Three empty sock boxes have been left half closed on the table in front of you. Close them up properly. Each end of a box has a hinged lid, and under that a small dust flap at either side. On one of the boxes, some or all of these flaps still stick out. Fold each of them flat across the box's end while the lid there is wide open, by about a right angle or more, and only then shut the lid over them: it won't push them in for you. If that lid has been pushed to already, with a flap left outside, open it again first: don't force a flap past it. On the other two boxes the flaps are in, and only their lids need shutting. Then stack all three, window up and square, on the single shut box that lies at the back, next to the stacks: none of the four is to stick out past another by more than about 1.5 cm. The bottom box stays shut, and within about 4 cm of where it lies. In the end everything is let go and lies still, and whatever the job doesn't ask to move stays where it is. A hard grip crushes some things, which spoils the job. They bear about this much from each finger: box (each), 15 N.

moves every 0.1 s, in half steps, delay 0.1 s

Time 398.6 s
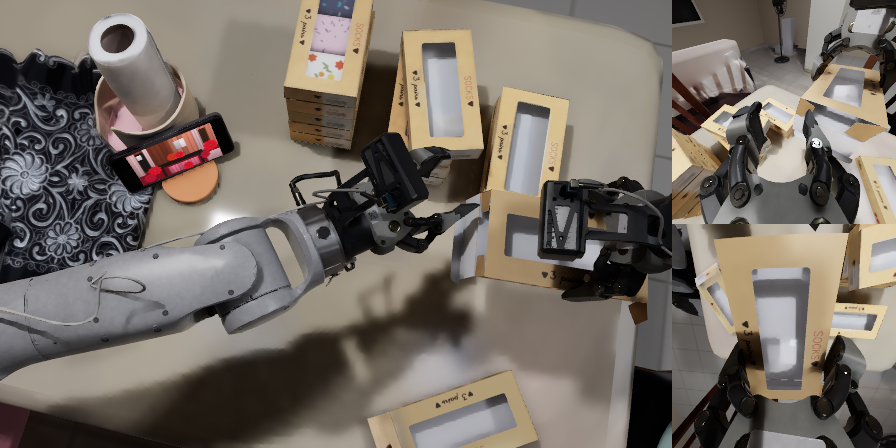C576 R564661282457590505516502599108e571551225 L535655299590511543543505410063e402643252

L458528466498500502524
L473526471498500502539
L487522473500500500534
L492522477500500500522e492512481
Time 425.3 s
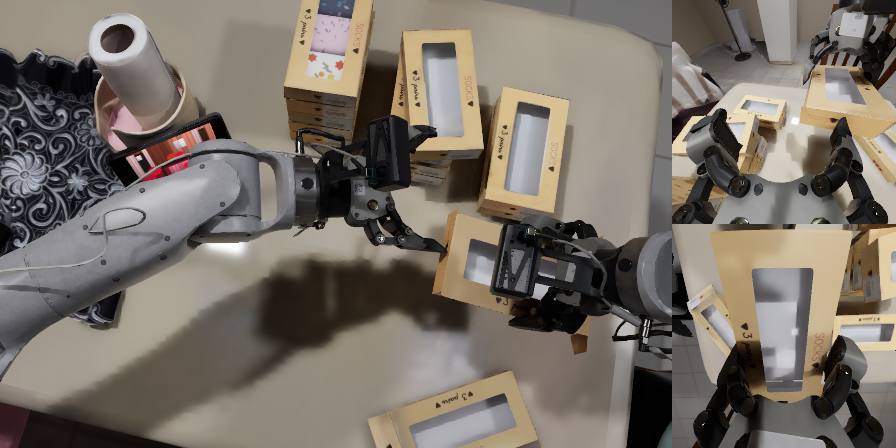C576 R554673277451586516525496597110e585555221 L537664299598519507505508400121e407643255

L502502502
hold
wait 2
R506502499 L482496504
R514502499 L465492508
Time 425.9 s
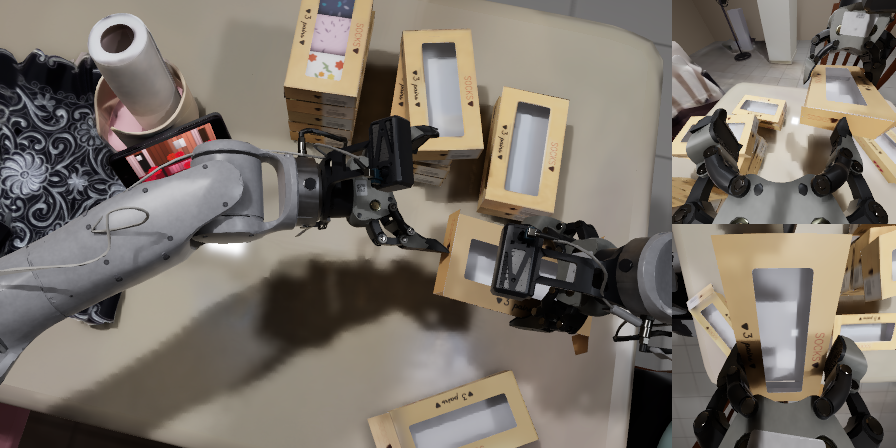C576 R554673277451586516525496597110e585555221 L537664299598519507505508400121e406643255

R518504498498508500500 L451490511
R518502500498516498500 L449492511
R510500503496526496500 L454492507498500498500
R506498503494536497500 L458494502
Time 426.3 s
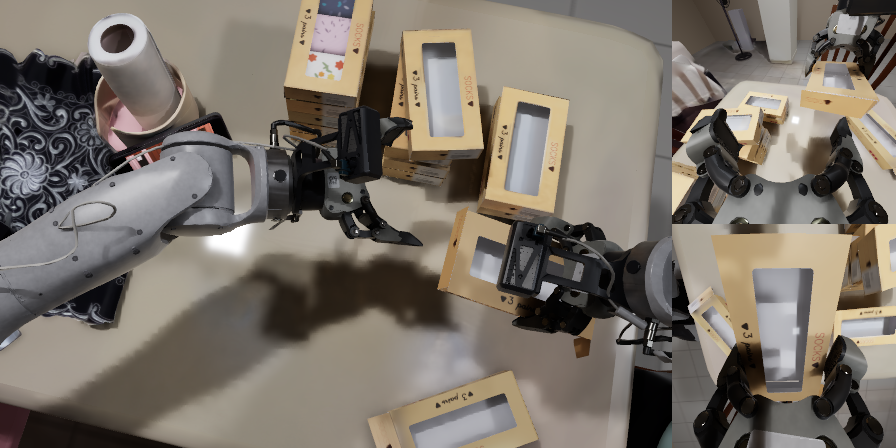C576 R556673277452586520536498593109e585554220 L528662301598519507506508400121e400640253

R504496502492538497500 L460494498496498498500
R504496500492538497500e491484487 L459492496
R504496502491536495500e493486487 L472494483492500497500
R500494502492536497500 L485496471487498493500e481510474
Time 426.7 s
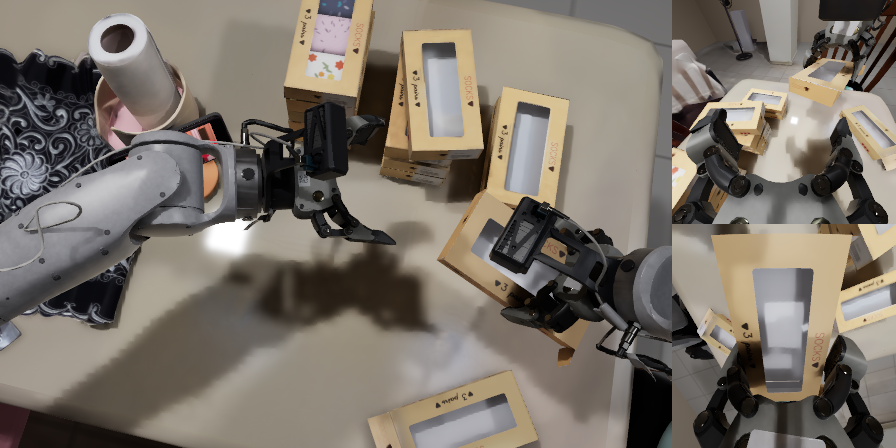C576 R556672278461588527561503579109e581550219 L521660300598517507507504400121e395639250

R500494504494538497500 L490496465485498491500e483514472
R500496502494538497500 L488498465485498491500
R500496502492536497500 L501502488489498495500
R500496502492536497500 L515504505494498499500
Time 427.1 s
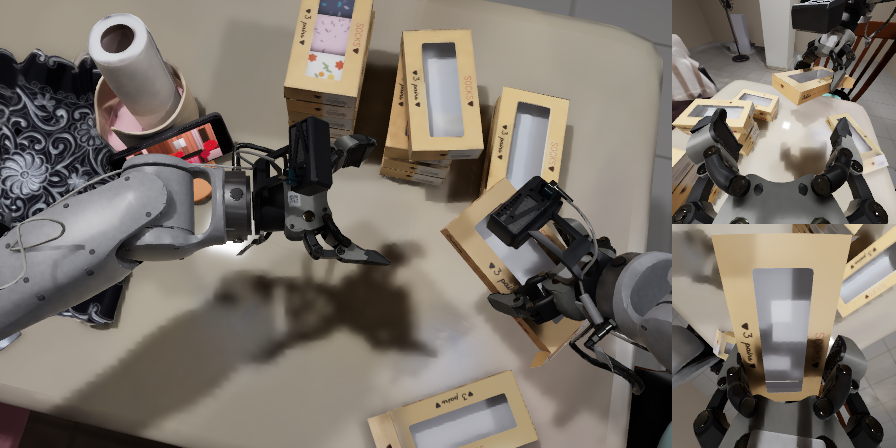C576 R555671279470590533581506559109e579548217 L520659294599513507507495400121e393640247

R500496502492536497500e495492492 L524504514496498498500
R500496500492536497500e499494492 L525502513
R498494502492538499500 L515504509
R498494502492536497500 L504500504
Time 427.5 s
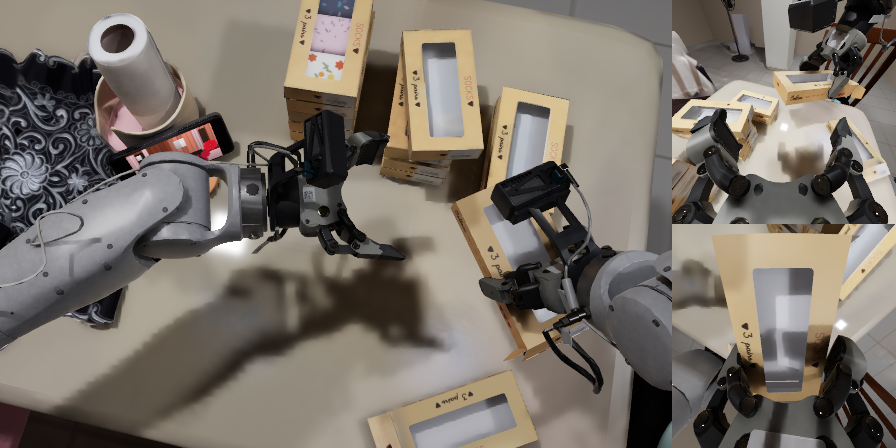C576 R555670280481592534594507533109e576546216 L525660296599512507508493401121e396642248

R498494502492536497500
R498494502492536497500
R500494502492536497500e500502502
R500494504494538497500e504504504
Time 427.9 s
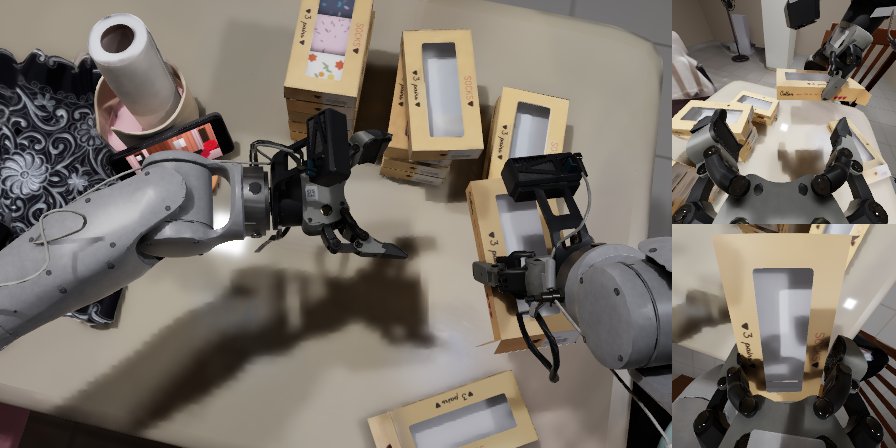C576 R555669281492594532600506506109e574545217 L525660297599512507508493401121e397642248

R497494506494538499500
R496496504492536499500
R499494506492536499500
R499494506492538499500
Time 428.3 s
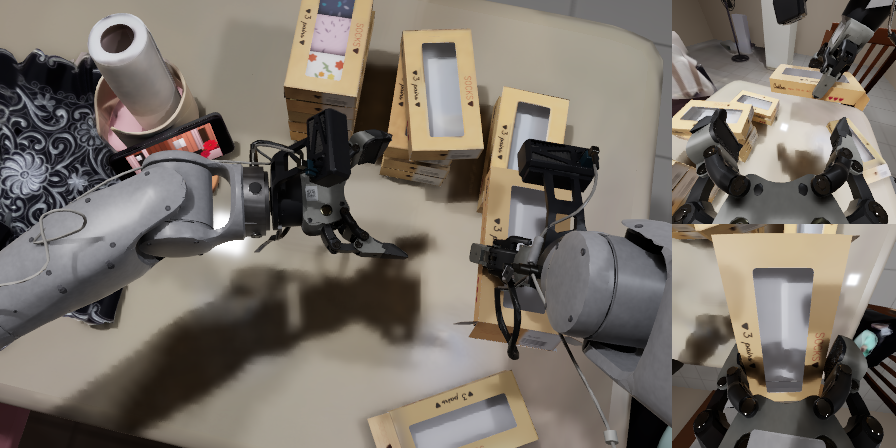C576 R554668282502596528597505478109e573546218 L525660297599512507508493401121e397642248

R499494506494538497500
R499496506494536497500
R499496506492536499500e500512516
R499494506492538499500e500512516
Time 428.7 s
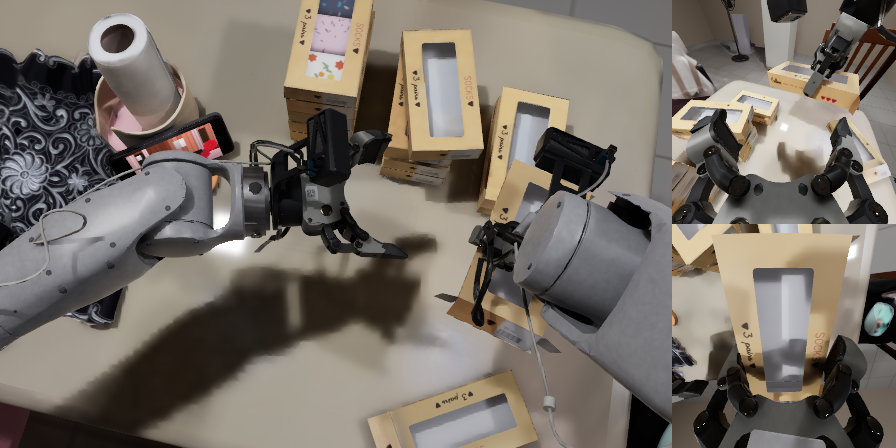C576 R555667283511597521587501451109e570547220 L525660297599512507508493401121e397642248

R497494506494538499500
R497496506494538499500
R499496506492538499500
R499494506492538497500
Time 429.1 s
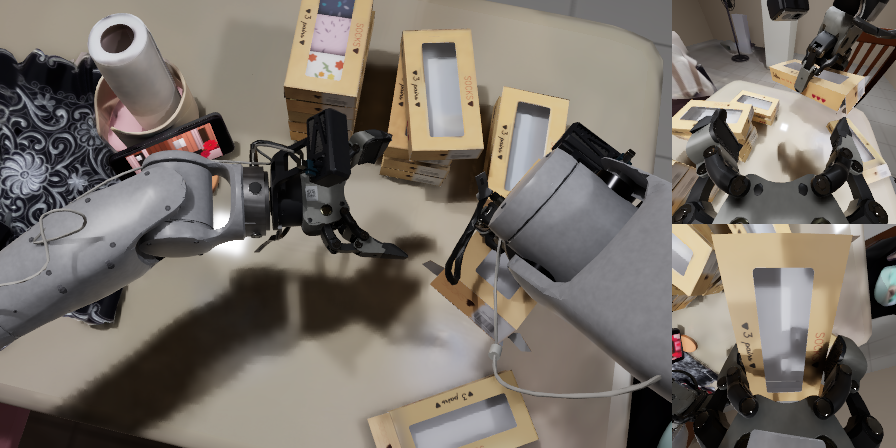C576 R554665283515598512570498428109e567548223 L525660297599512507508493401121e397642248

R501496506496520496500e463500510
R503500506e476498502
R506500501
R504498502
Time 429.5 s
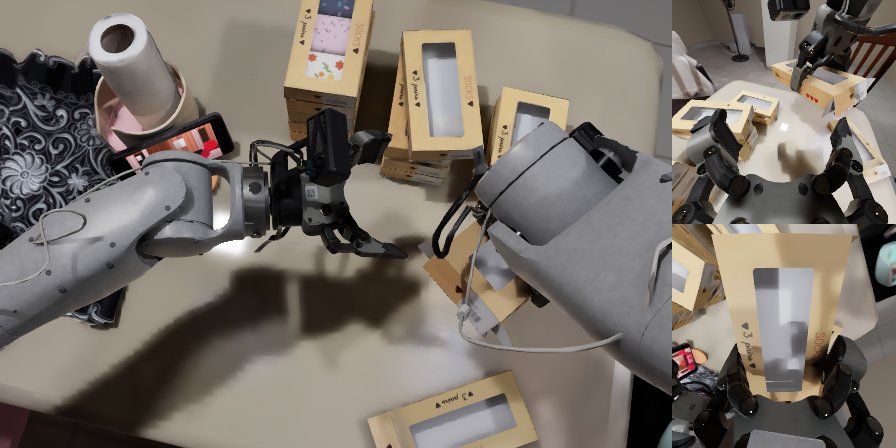C576 R553665284518598509563496423109e563548225 L525660297599512507508493401121e397642248

R504500502
R504500502
hold
hold
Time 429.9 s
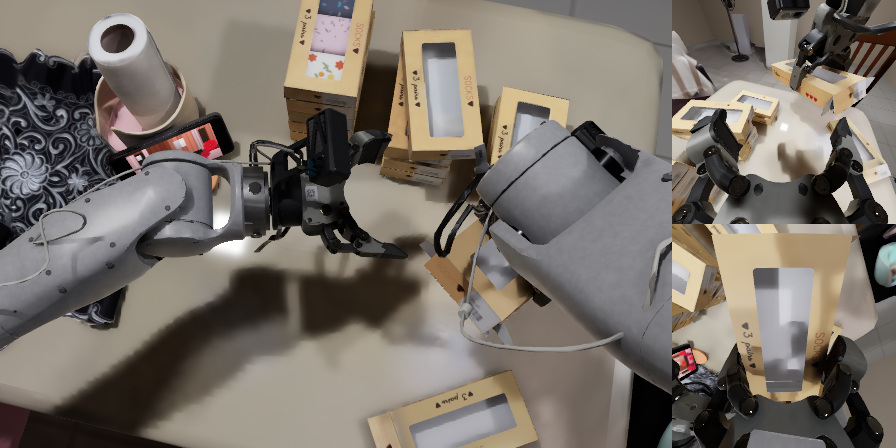C576 R554665284518598509563495422109e563548225 L525660297599512507508493401121e397642248

hold
L504502502
L510504503
L514506501
L514506499500500502500
L514506501
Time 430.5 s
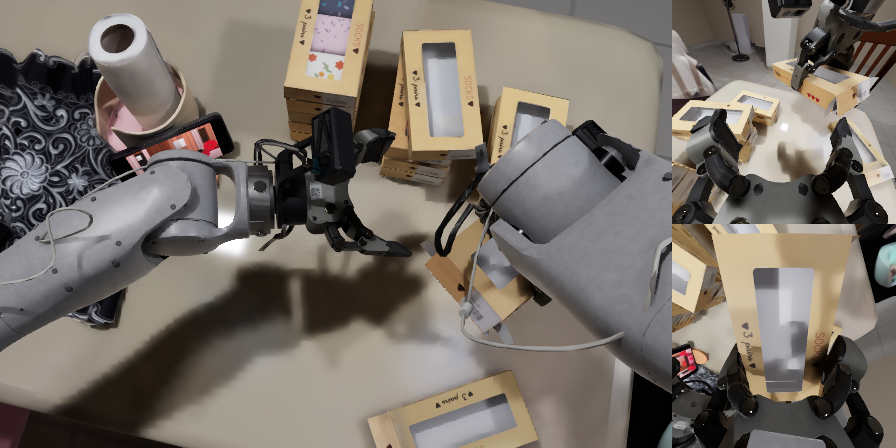C576 R554665284518598509563495422109e563548225 L526661297599513508509493401121e398643249

L514504501502500502500
L512504501
L512502497
L514502495
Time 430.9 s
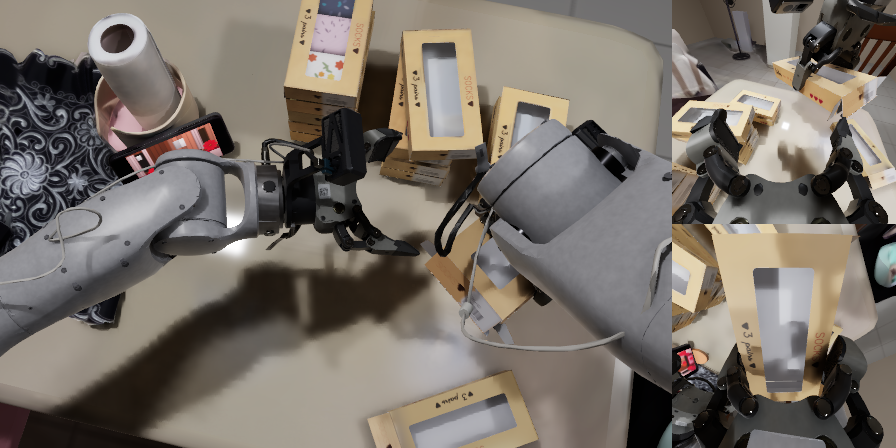C576 R554665284518598509563495422109e563548225 L528662298599514508509494401121e400643250

L512500495
L512500495
L512502497
L510502495
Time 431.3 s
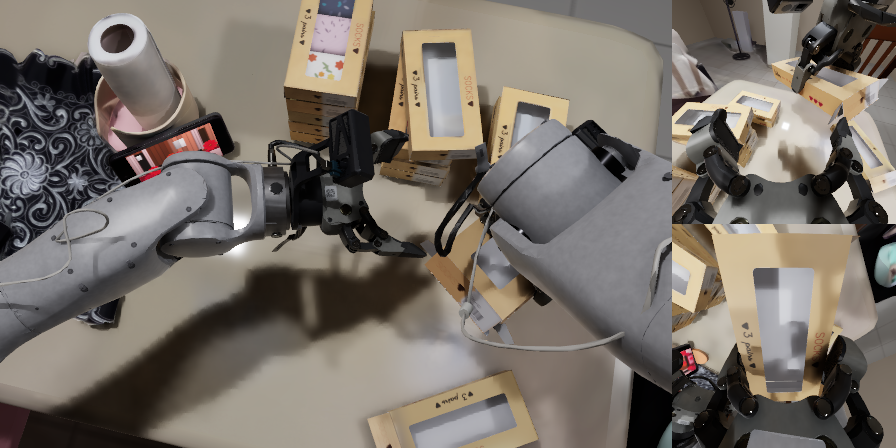C576 R554665284518598509563495422109e563548225 L530662297599514508509494401121e401644250

L509500493
L511500491
L513500487
L511500487
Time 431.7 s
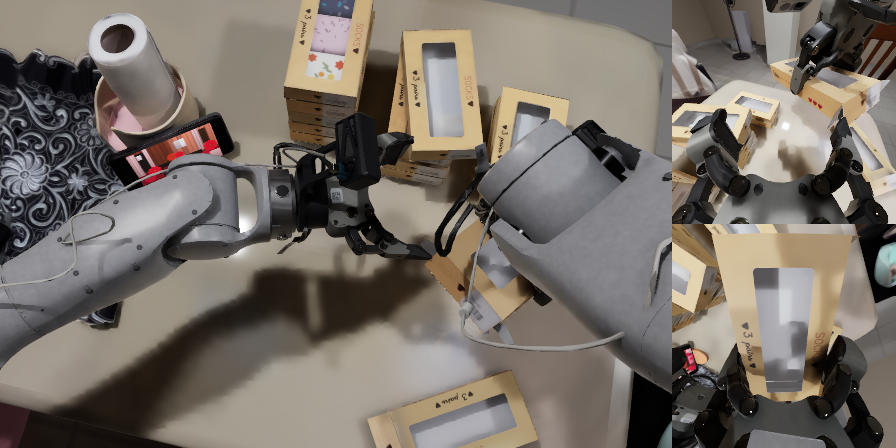C576 R554665284518598509563495422109e563548225 L532662296599514509509494401121e402644250

L507500489
L505502491
L503502494
L504502496
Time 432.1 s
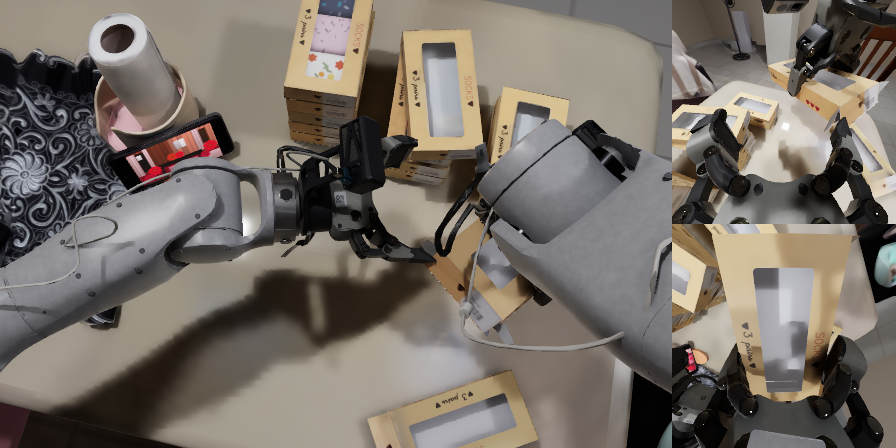C576 R554665284518598509563495422109e563548225 L533662296599514508509494401121e402645250

L504502496
L503502494
L502502496
L502500496
L500500500
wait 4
L496498496
L491496491
L487494487
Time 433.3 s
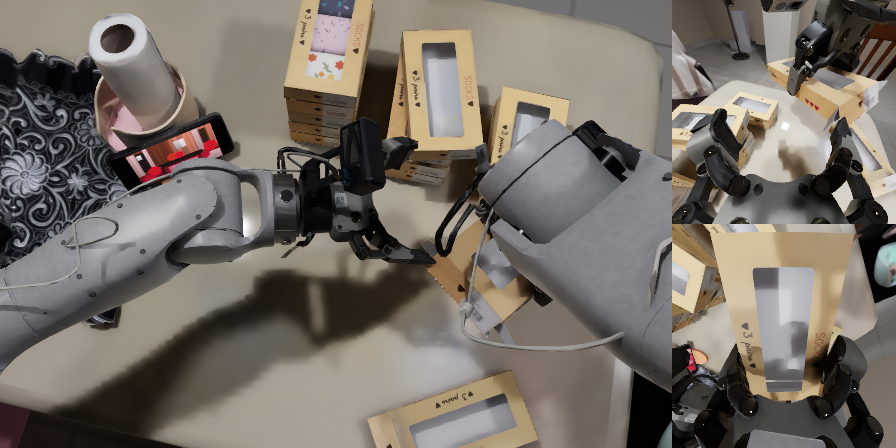C576 R554665284518598509563495422109e563548225 L532662295599514508509494401120e401645249

L487494487
L491496491
L496504498
L496510502
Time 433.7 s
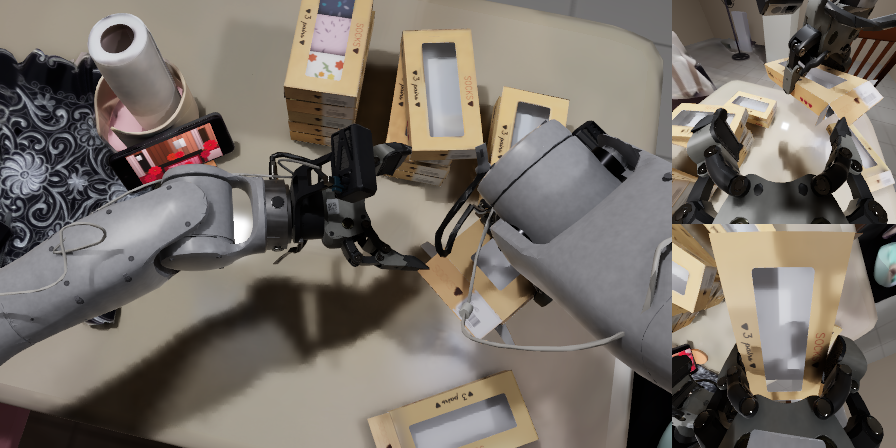C576 R554665284518598509563495422109e563548225 L530661293599513508509494401120e399644249

L496514504
L497514506
L497512506
L496510504
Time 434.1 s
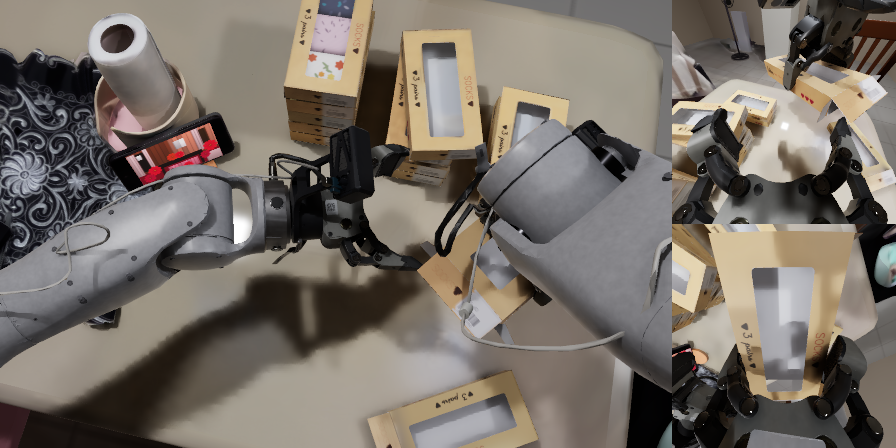C576 R554665284518598509563495422109e563548225 L530663294599513508509494401120e400645248

L496506504
L498502502
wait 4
L508510499
L516518496
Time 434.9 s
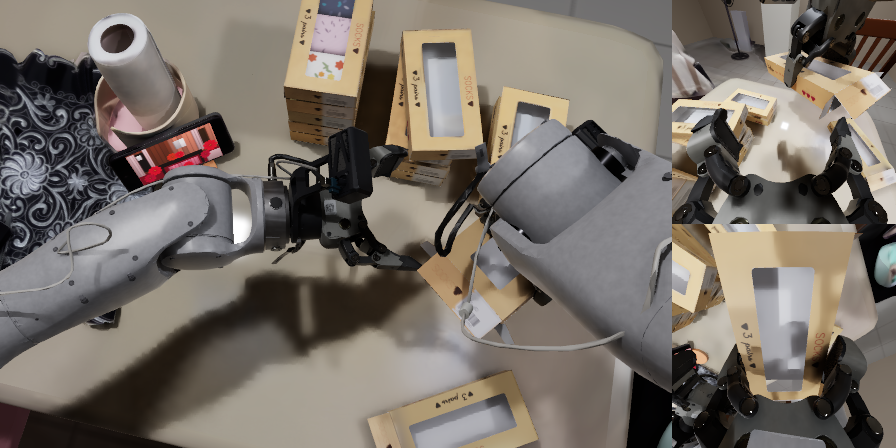C576 R554665284518598509563495422109e563548225 L530665294599514508509494401120e400645248

L526514483
L530506477
L518492480
L503484488
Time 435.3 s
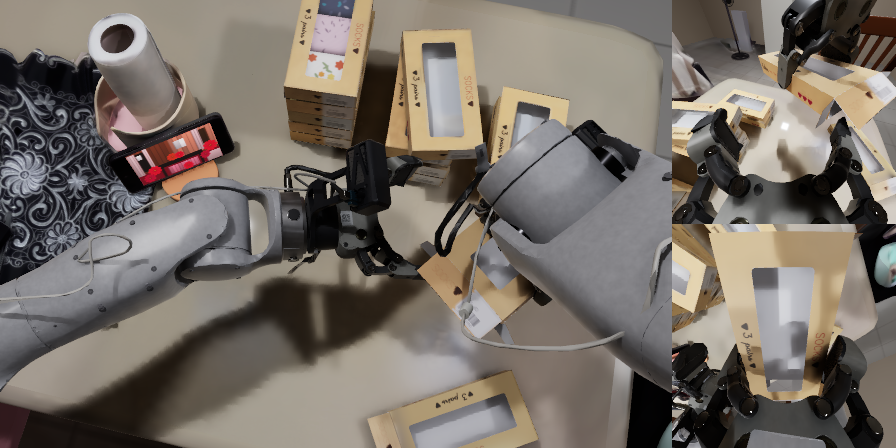C576 R554665284518598509563496422109e563548225 L535666290599514508509494401120e402647248

L493480493
L487480495
L489472495
L494462499
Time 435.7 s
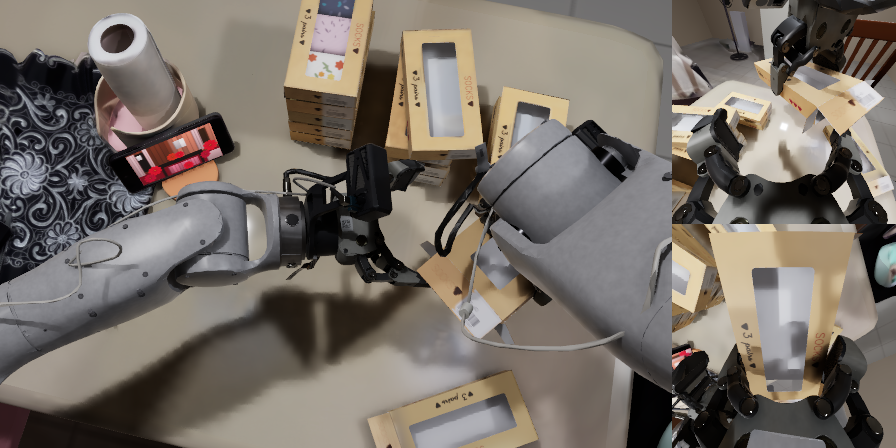C576 R554665284518598509563495422109e563548225 L533662289599514508509493401120e401646248

L500460504
L507460509
L487492511
L469520511e486504483
